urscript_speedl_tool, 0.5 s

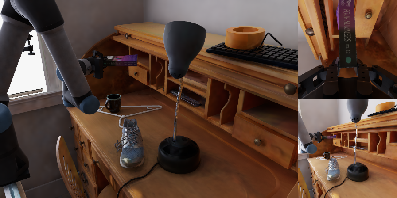R -226 341 1223, 40 11 91, -4 99 -10, 27. Camera 622, 0 41 91, 100 0 0

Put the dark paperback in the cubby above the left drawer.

speedl(in_tool([0.000, 0.001, 0.001, 0.00, 0.02, 0.00]), a=5)
rq_move(255)
